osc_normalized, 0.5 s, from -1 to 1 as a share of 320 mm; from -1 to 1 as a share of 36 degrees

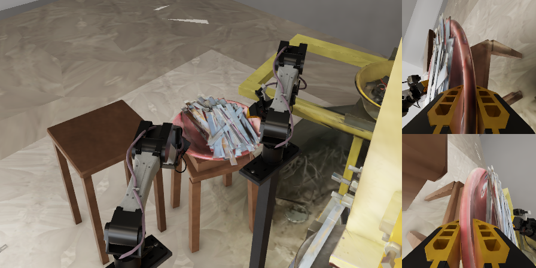R -398 254 536, -52 71 -47, 16 62 76, 14. L -329 577 536, -67 -46 -58, 18 66 -73, 13. Camera 583 -605 1651, -55 54 -63, 70 71 0

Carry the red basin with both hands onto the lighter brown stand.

[0.005, 0.004, 0.004, 0.008, 0.014, -0.003, 1.00, -0.003, 0.005, 0.001, 0.033, 0.025, -0.001, 1.00]
